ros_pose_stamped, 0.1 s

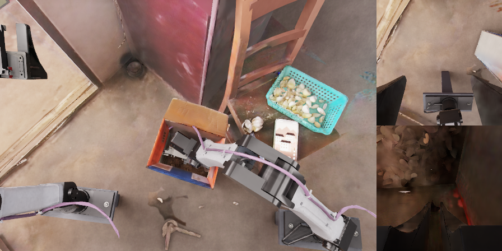R 201 -16 -163, 14 7 -99, 98 -12 13, 12. L 280 407 308, 46 0 -89, 1 -100 1, 87. Camera 67 -1 735, 27 7 -96, 10 -99 -4
right_pose: {position: {x: 0.2009, y: -0.0159, z: -0.1633}, orientation: {x: 0.746, y: 0.662, z: 0.075, w: 0.020}}
right_gripper: {position: 0.0123}
left_pose: {position: {x: 0.2798, y: 0.4069, z: 0.3085}, orientation: {x: 0.972, y: 0.004, z: 0.236, w: 0.002}}
left_gripper: {position: 0.0870}

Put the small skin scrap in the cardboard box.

right_pose: {position: {x: 0.1834, y: -0.0140, z: -0.1753}, orientation: {x: 0.767, y: 0.640, z: 0.052, w: 0.008}}
right_gripper: {position: 0.0076}
left_pose: {position: {x: 0.2799, y: 0.4068, z: 0.3087}, orientation: {x: 0.971, y: 0.004, z: 0.237, w: 0.002}}
